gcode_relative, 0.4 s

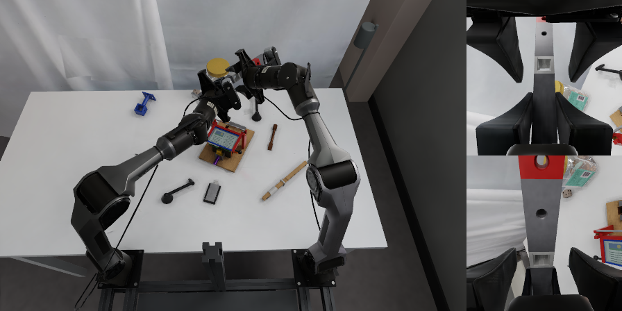R 484 -53 332, 54 63 -55, -38 -41 -83, 59. L 463 -17 325, 92 -28 -27, -37 -41 -83, 24. Camera -142 -38 951, 50 -1 -87, -1 -100 1

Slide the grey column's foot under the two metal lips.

T1 G91 G1 X0.3 Y-0.2 Z0.3 A0.0 B0.0 C0.0 S59.5
T2 G91 G1 X0.0 Y0.0 Z0.0 A0.0 B0.0 C0.0 S0.0
